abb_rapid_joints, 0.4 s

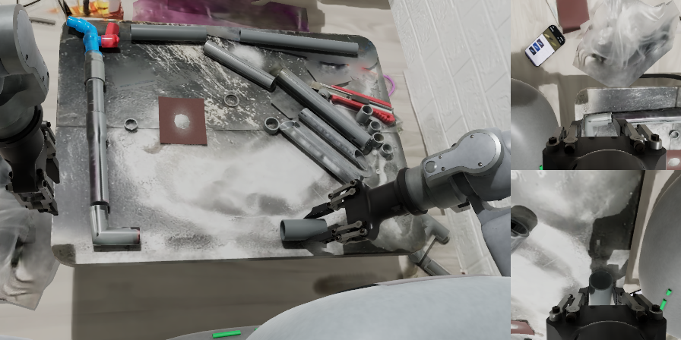R joints -60 55 20 113 162 23 84, 331 -105 18, 3 61 -80, -100 1 -3, 32. L joints -88 -39 144 -118 128 -17 -39, 343 267 126, 0 -20 -98, 100 0 0, 44. Camera -6 209 841, 46 -25 -85, -12 -97 22
T_ROB_R: MoveAbsJ [-59.6,55.1,19.7,112.7,161.9,22.8,83.8], vmax, fine, tool0;
T_ROB_R: g_MoveTo 32.0;
T_ROB_L: MoveAbsJ [-88.2,-38.6,144.4,-118.1,127.7,-17.0,-38.5], vmax, fine, tool0;
T_ROB_L: g_MoveTo 44.2;

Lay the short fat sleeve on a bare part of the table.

T_ROB_R: MoveAbsJ [-59.1,55.1,19.0,112.6,161.5,23.2,84.0], vmax, fine, tool0;
T_ROB_R: g_MoveTo 46.8;
T_ROB_L: g_MoveTo 45.1;
